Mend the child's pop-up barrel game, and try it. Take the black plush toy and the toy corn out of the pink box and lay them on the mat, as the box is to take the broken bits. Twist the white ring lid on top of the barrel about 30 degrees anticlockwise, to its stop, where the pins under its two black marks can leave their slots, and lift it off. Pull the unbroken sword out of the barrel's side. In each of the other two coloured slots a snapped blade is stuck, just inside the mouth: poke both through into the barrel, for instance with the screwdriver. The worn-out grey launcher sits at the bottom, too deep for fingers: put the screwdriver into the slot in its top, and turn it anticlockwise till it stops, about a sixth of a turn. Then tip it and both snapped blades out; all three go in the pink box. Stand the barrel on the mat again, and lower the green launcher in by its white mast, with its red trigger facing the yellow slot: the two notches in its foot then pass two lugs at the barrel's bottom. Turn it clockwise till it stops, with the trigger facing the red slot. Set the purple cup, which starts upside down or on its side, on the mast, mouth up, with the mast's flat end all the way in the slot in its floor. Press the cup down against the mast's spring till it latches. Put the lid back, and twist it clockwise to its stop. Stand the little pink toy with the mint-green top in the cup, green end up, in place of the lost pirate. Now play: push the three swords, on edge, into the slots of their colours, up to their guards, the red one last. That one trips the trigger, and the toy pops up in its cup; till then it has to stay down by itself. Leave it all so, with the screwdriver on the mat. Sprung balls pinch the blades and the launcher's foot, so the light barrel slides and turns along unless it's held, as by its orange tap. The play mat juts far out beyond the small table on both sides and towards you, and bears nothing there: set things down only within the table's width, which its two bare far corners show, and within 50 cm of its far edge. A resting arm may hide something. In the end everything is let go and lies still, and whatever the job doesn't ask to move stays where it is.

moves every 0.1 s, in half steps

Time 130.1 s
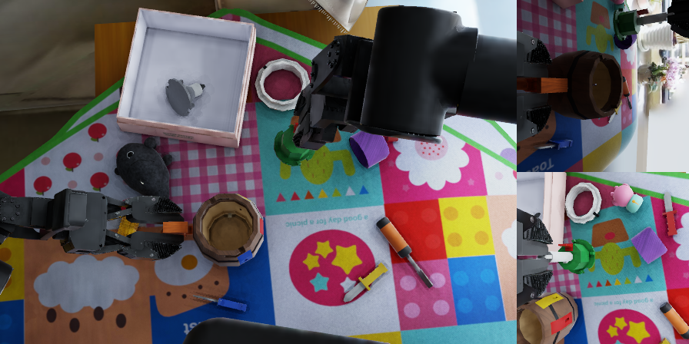C577 R509737321475597503489500401004e589645289 L466765291588548501501500400016e394695218

R445434445501522512497
R447446449502520508497
R450458455500518504497
R460468466498516502497e475482513
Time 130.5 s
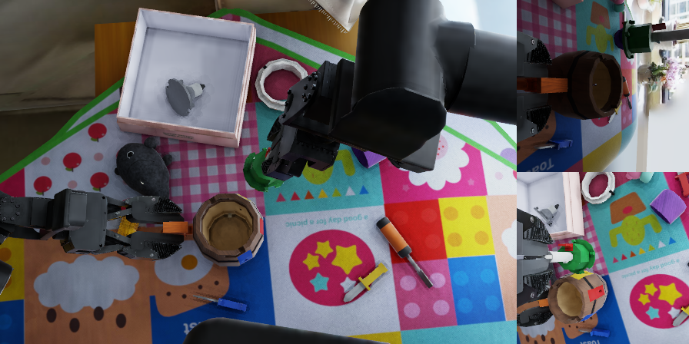C577 R500728310472596506476499403004e586649289 L466765291588548501501500400016e394695218

R462478466498518498497e469466514
R462484464500520492497
R464490464498518492497
R472498470500516492497
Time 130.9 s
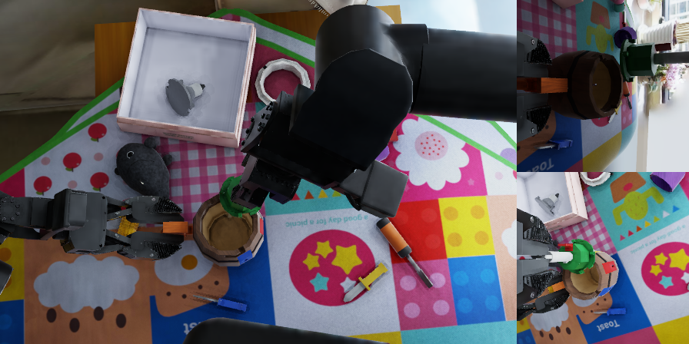C577 R491724300476597507463498407004e578644292 L466765291588548501501500400016e394695218

R475502477500514492497
R477504475498512494497
R483502483500510494497
R489502487500508494497
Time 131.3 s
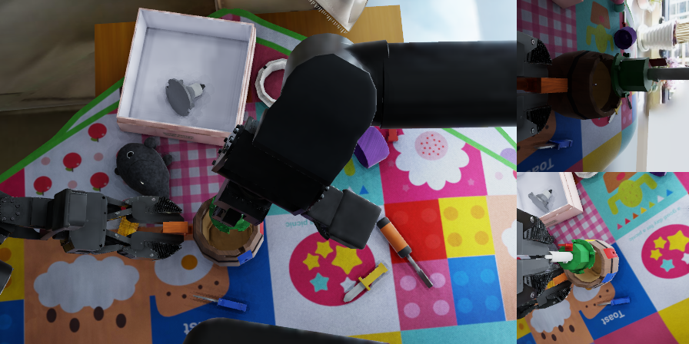C577 R486725295481598508455498411004e572642294 L466765291588548501501500400016e394695218

R489504489500506496497
R490504493500506496497
R492504494500506496497
R492502496
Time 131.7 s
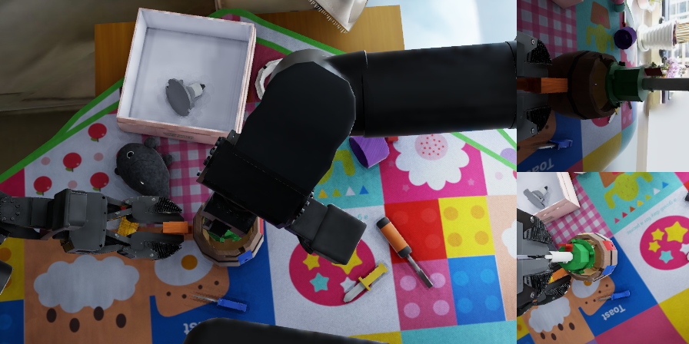C577 R484725292484598508452499412004e569642294 L466765291588548501501500400016e394695218

R494502496500504496497
R494502496500504496497
R496502502
R500500506
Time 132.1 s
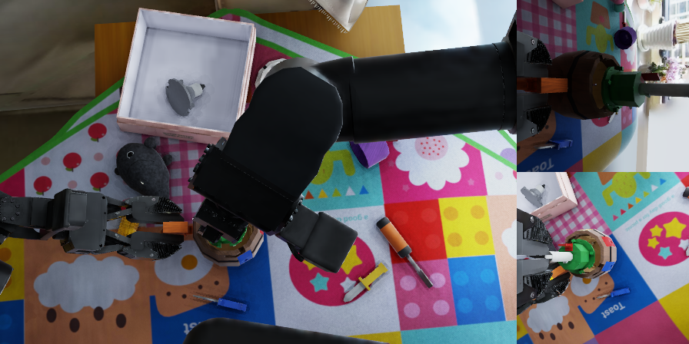C577 R483726291486599508451500413004e567642295 L466765291588548501501500400016e394695218

R502498506
R502498506
R502500504
R502500504
R500498504
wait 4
R502520500
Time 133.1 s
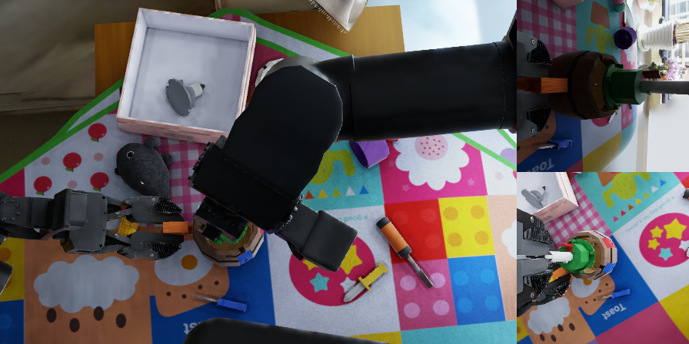C577 R483726292486599509451501413004e566642295 L466765291588548501501500400016e394695218

R504540502500496500497
R504562496
R504572494
R503552490
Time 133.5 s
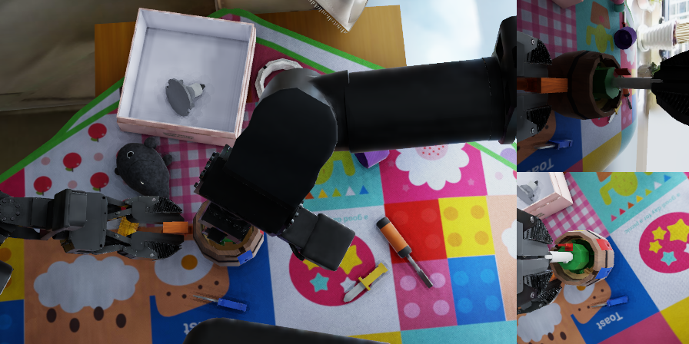C577 R484737292486599509452501412004e566649294 L466765291588548501501500400016e394695218

R500552494
R496558496
R502554492e498546492
R502544494e498540492
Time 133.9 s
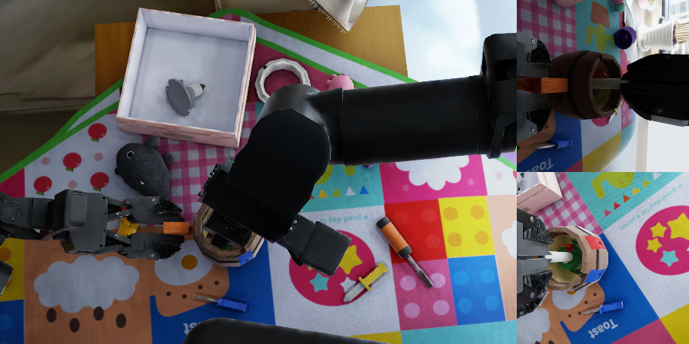C577 R484748292486599509452501412004e565655293 L466765291588548501501500400016e394695218

R498538496
R498532496
R498522494
R500520496
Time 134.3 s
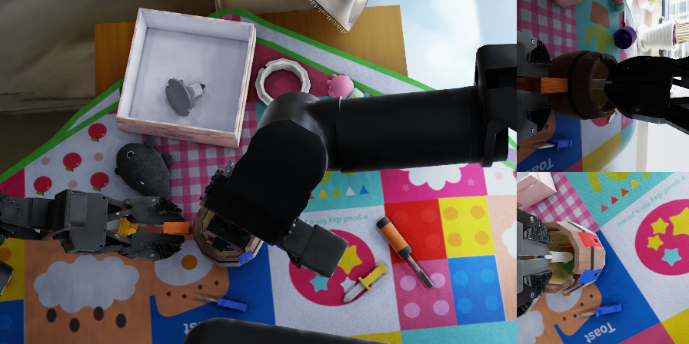C577 R484753292486599508452500412004e565659292 L466765291588548501501500400016e394695217

R500520498
R500518498
R500518498
R500512498
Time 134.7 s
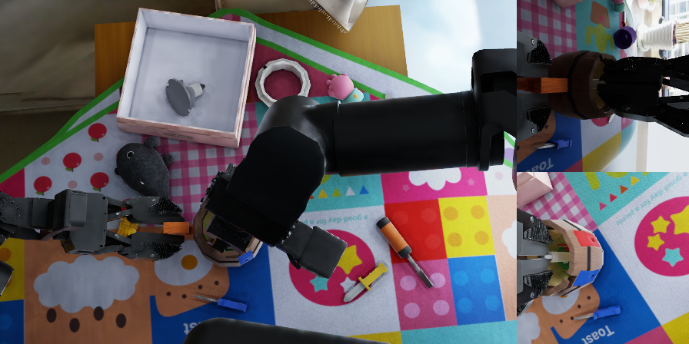C577 R484756292486599508452500412004e565661292 L466765291588548501501500400016e394695217

R500506498500506500497
R500502498500512500497
R500502498500514500497e508522492
R500502498500514500497e508524492
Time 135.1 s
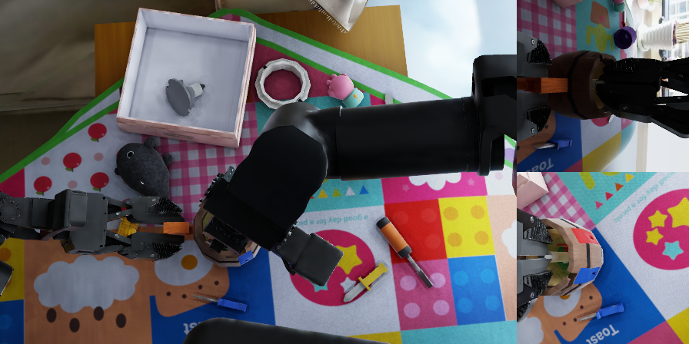C577 R484756292487599510445501416004e566663291 L466765291588548501501500400016e394695217

R500502498500512500497
R500502498500510500497
R500502498500518500497
R500502498500528500497
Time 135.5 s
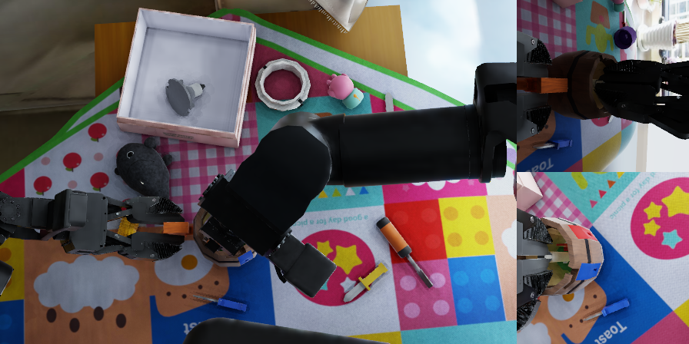C577 R483756292488599511435501424004e567666290 L466765291588548501501500400016e394695217

R500502498500534502497
R500502498500536502497
R500500498500536500497
R500500498500536500497
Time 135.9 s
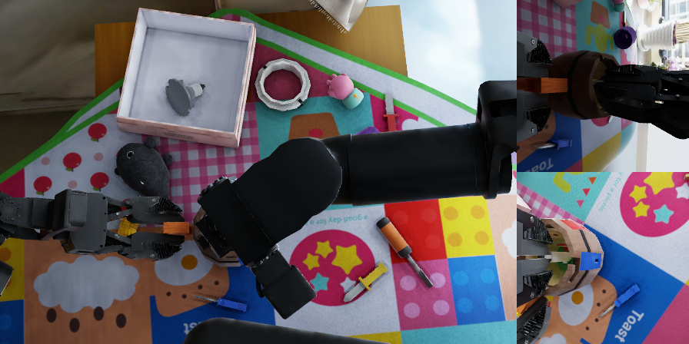C577 R484756292491599514420501440004e569670288 L466765291588548501501500400016e394695217

R500502498500536502497
R500502498500536502497
R500500498500536500497
R500500498498536500497
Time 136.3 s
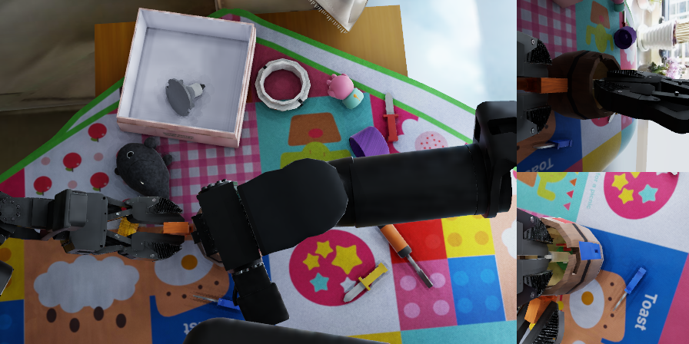C577 R484756292495599516406501466004e571677285 L466765291588548501501500400016e394695217

R498500496498536502497e499536478
R498500496500536502497e497534480
R498500496500536500497
R498500496500536500497
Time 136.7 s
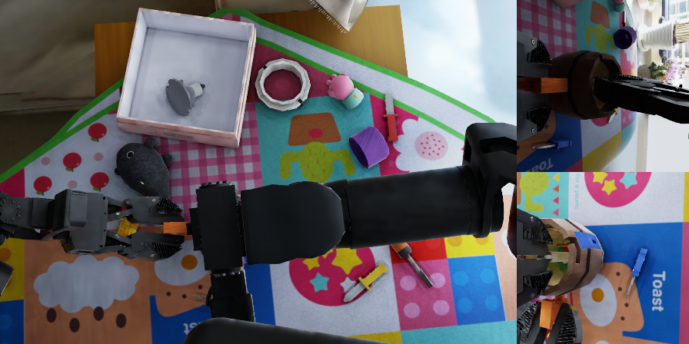C577 R484756292499599517401501489004e570682282 L466765291588548501501500400016e394695217

R498502496500528502497
R498502496500520502497
R498494498498508500497e495488510
R498486498498498500497e497474518
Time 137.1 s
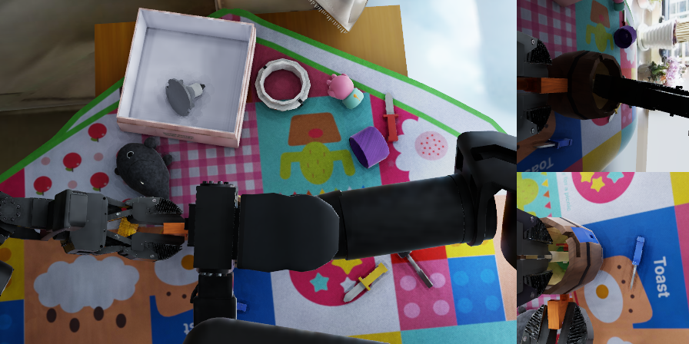C577 R484756292502599516400501504004e569684281 L466765291588548500500500400016e394695217

R498488500
hold
hold
hold
R498498500500500500514
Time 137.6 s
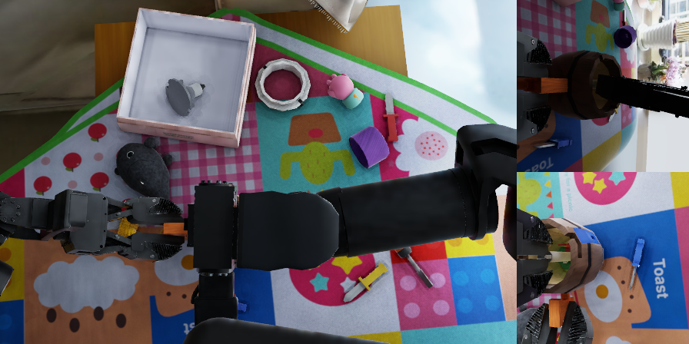C577 R484755292502599517400501503005e569682282 L466765291588548500500500400016e394695217

R498500500500500500509
R500500500500500500507
hold
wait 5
R504474498500502502500
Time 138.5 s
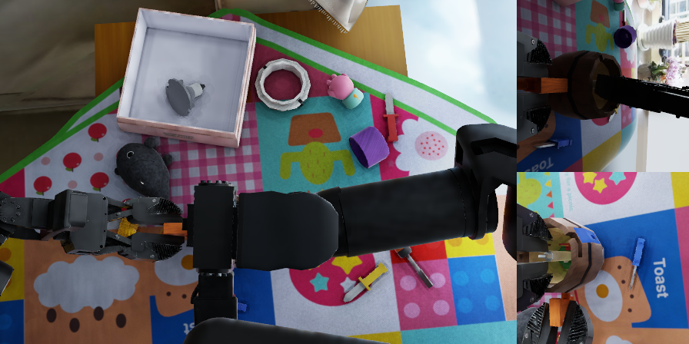C577 R484754292502599516400501503012e569681282 L466765291588548500500500400016e394695217

R508446496500504502500
R527454515500516502510
R546478533498528504510e544474506
R543494528496524502508e536472508
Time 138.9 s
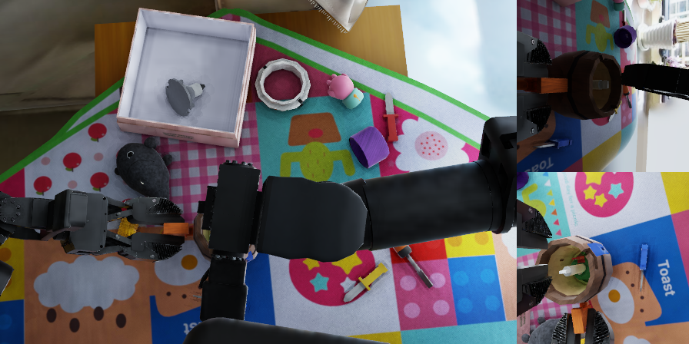C577 R490748294502599514401500514018e574679283 L466765291588548500500500400016e394695217

R542498530498522502512
R552504533496528504510
R543504526498522502507
R539506524498522502511e530484498
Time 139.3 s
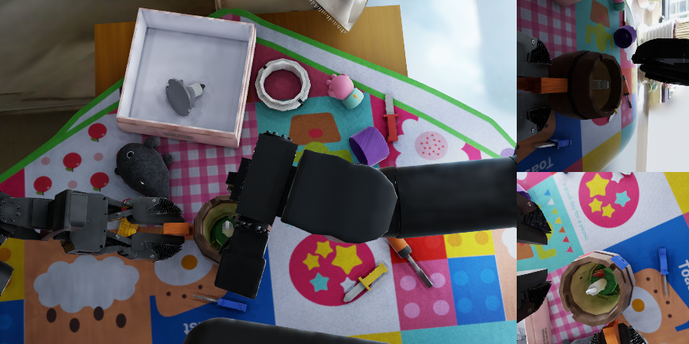C577 R500748300503599512405499532030e583676282 L466765291588548500500500400016e394695217

R548510531496528504509e536482494
R546508531498522502507
R543510528498522502512
R550516533496530504510
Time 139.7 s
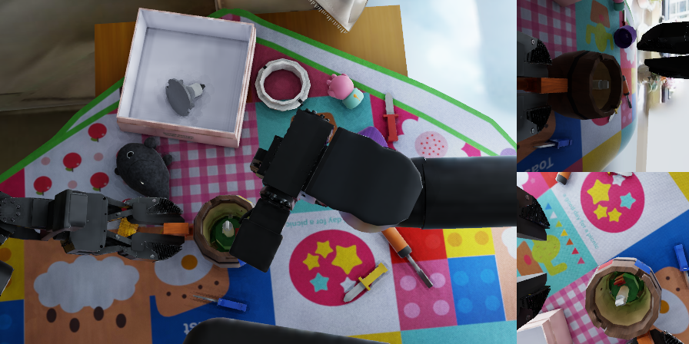C577 R509750306503600509413498548042e589674280 L466765291588548500500500400016e394695217

R545514528496524502507
R543516528496524502511
R548522533496528504509
R546520531498524502507
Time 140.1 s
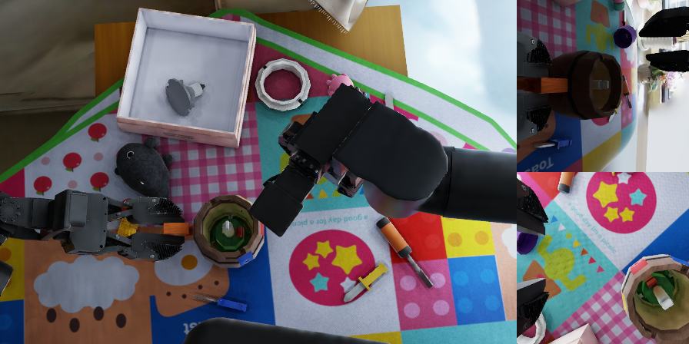C577 R519754312502600506423498563053e594675277 L466765291588548500500500400016e394695217

R545522528498524502512e517496491
R548528531496528502510e517498489
R548524531496524500507
R539522526496520502511
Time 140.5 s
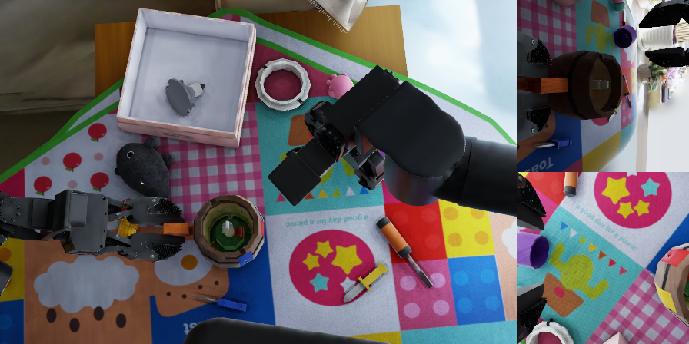C577 R526758317502600503433499574063e597674275 L466765291588548500500500400016e394695217

R535522524498520502510
R535522522498518500507
R527518515498514502500
R521514513498512502500
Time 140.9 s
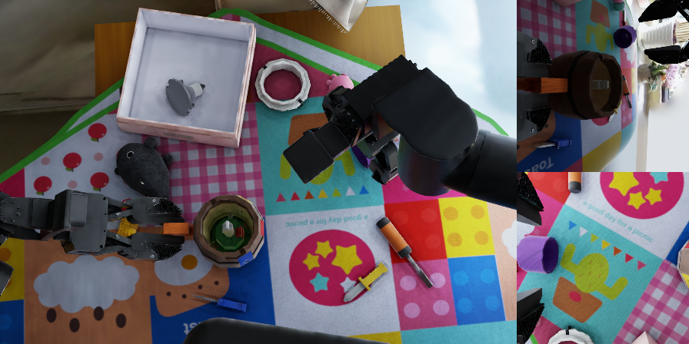C577 R532762321501600502442499582072e598675273 L466765291588548500500500400016e394695217

R517512511498508500505
R514510509500506500505
R512508509500506500500
R512508507498508500500
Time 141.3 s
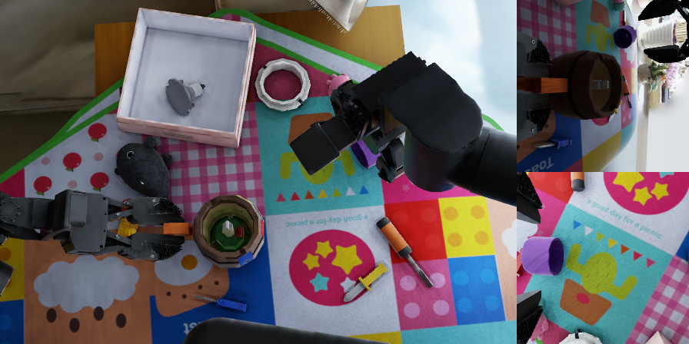C577 R536764323501600500447500585076e599676273 L466765291588548500500500400016e394695217

R514508509500508502500
R512508509500506502500
R510506505
R504504502
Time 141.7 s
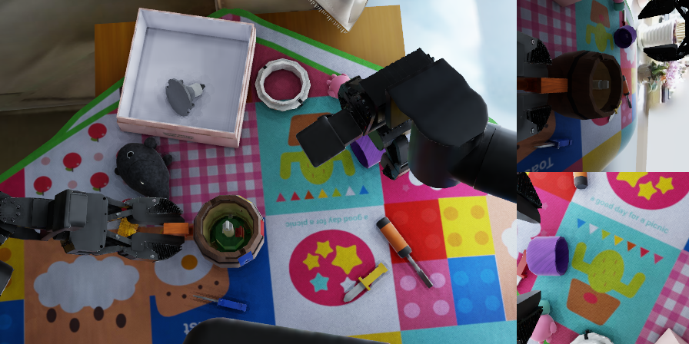C577 R537765325500600500450500587076e599676272 L466765291588548500500500400016e394695217

hold
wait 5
R500518500
R500536500
R500530496
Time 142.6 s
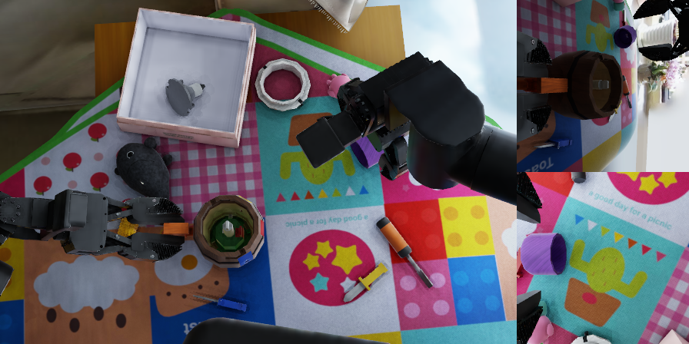C577 R537769325500600501450499587076e598677272 L466765291588548500500500400016e394695217

R502526494
R500526498500502498500
R502526496
R502522496
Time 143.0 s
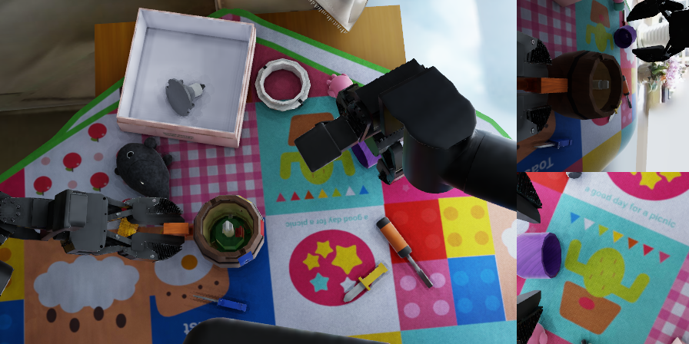C577 R538774325500600501451500587076e597679272 L466765291588548500500500400016e394695217

R502518498
R498518496
R500518496
R500516498
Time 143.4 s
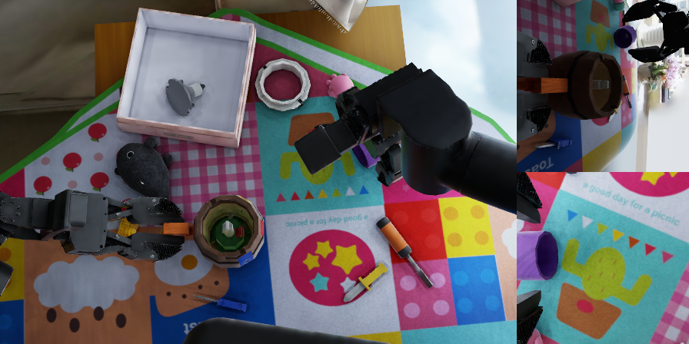C577 R538777325500600501451500587076e596680272 L466765291588548500500500400016e394695217

R500510498
R500506498
R500504496500498500460
R500504496500498500460
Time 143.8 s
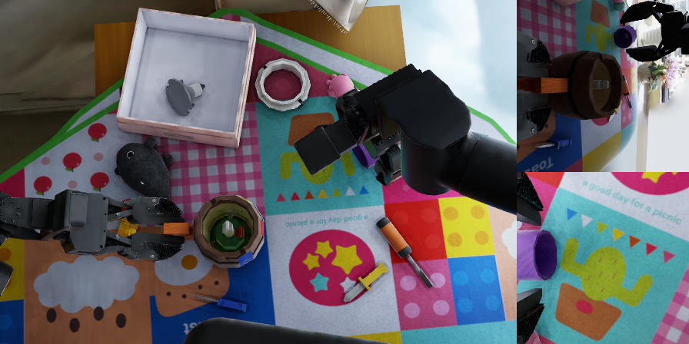C577 R537777325500600501451499587072e595681272 L466765291588548500500500400016e394695217

R500504496498500500460
R500502498498500500460
R500502498500500500460
R500502498500500500460
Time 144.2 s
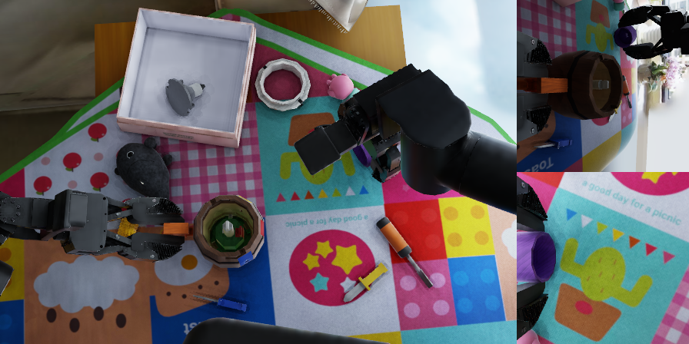C577 R537778325500600500451500587056e596680272 L466765291588548500500500400016e394695217

hold
R496474498498500502490
R492446498498500504490
R470422502499504518490
R448414503496508530490
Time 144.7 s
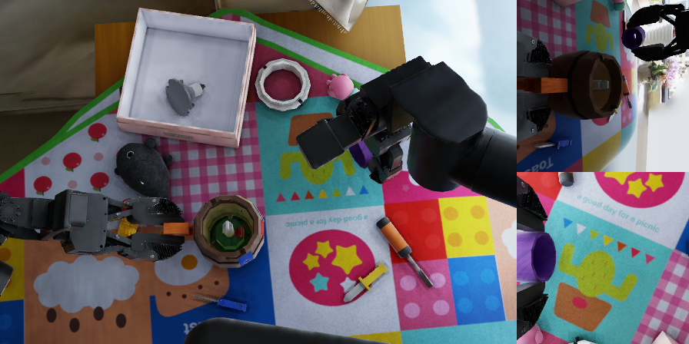C577 R534768322492600496453499588056e599678271 L466765291588548500500500400016e394695217

R440422501494510536490
R438432497494510538490
R444440493494510536490
R444442491494510536490
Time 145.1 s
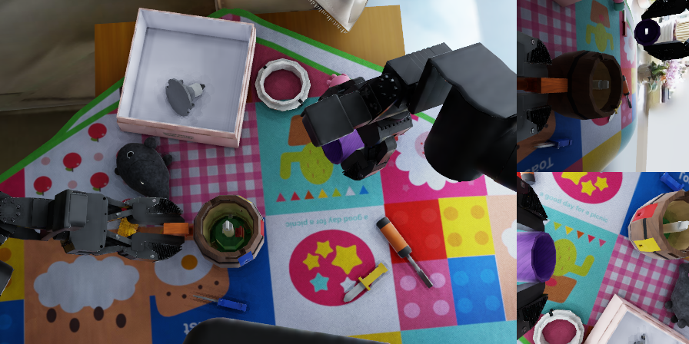C577 R522755320466594492461494592056e604677268 L466765291588548500500500400016e394695217

R445446489492510536490
R447450487492510536490
R451458485494510536490
R451462481494510536490e512526465
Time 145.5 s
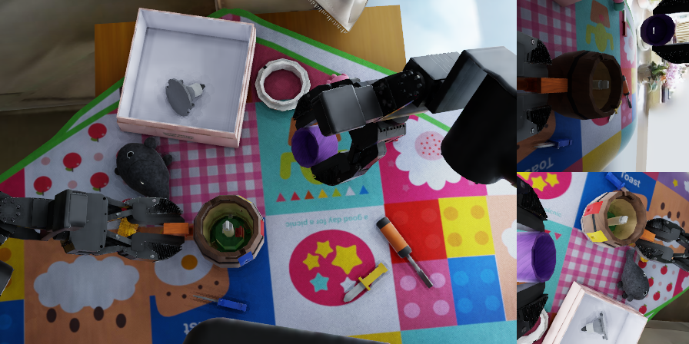C577 R510746316443581490469490595056e606679263 L466765291588548500500500400016e394695217

R453468477492510536490e508528462
R451470477492510538490
R455476476492510536490
R459480476492510536490
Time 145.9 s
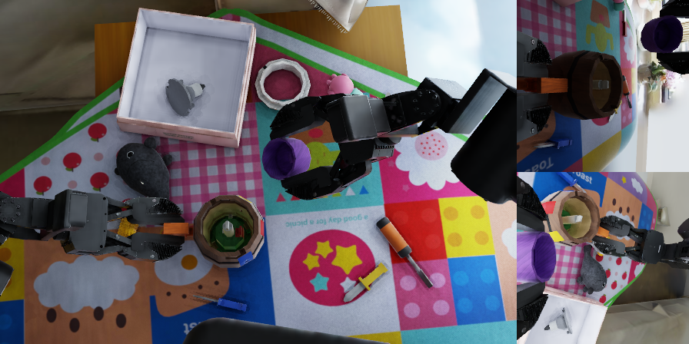C577 R500741311422562490479489597056e608685256 L466765291588548500500500400016e394695217

R461488472490510536490
R462492470490510536490
R460496468490510536490
R462500466490510536490
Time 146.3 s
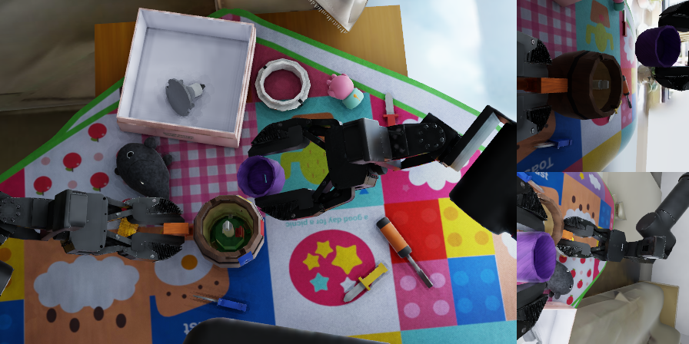C577 R491739304408539492488492599056e606691248 L466765291588548500500500400016e394695217

R464506462490510536490
R468510464490510532490
R481510479495508520490
R487510483495506516490e478528471
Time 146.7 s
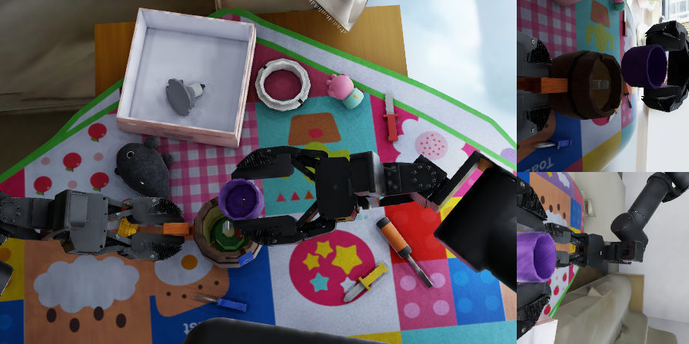C577 R485740297402521495494495600056e603698241 L466765291588548500500500400016e394695217

R485508483495506518490
R485510481495506518490
R491508487497504512490
R492504494497504510490
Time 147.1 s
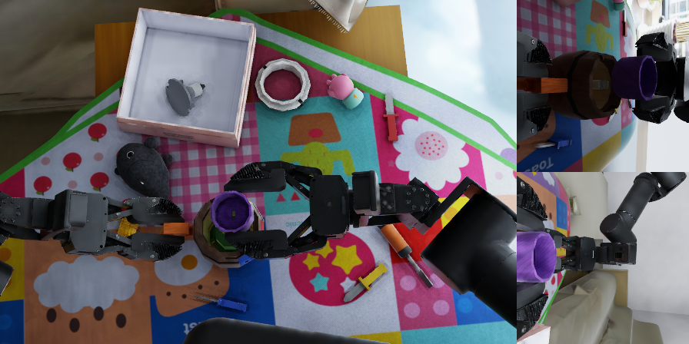C577 R482742293400509498498498600056e598703236 L466765291588548500500500400016e394695217

R492502494498504508490
R494506492498502508490
R494504492500502508490
R492506492498502508490
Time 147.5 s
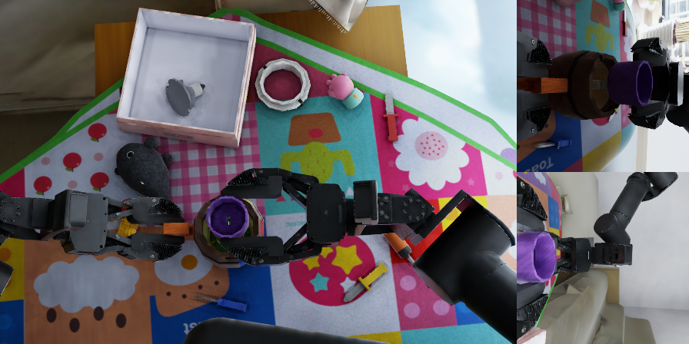C577 R481742292400503500500499600056e595705234 L466765291588548500500500400016e394695217

R494504494498502506490
R496502496
hold
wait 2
R500506504
